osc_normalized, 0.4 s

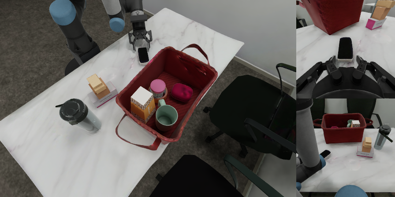R 314 220 22, 61 -50 -61, -64 -77 -1, 73. Camera 770 -222 603, -31 33 -89, 74 67 -1

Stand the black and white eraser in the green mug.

[0.000, -0.001, -0.002, 0.000, 0.000, 0.000, 0.22]
